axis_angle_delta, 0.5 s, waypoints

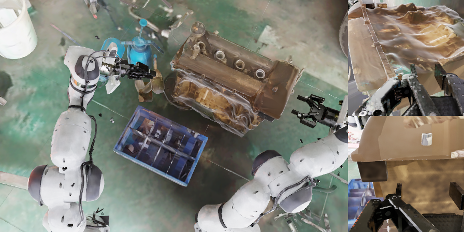R 471 -604 482, 49 86 -17, 87 -49 0, 71. L 604 6 479, -3 -93 -37, 13 36 -92, 33. Camera 6 9 1534, 36 -8 -93, -3 -100 8

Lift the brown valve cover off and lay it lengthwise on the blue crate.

right position: 0.0 0.0 0.0; rotation: -0.96 0.29 0.00 0.5; gripper: 7.2
left position: 8.1 -3.6 4.2; rotation: -0.96 0.17 0.24 13.1; gripper: 3.2
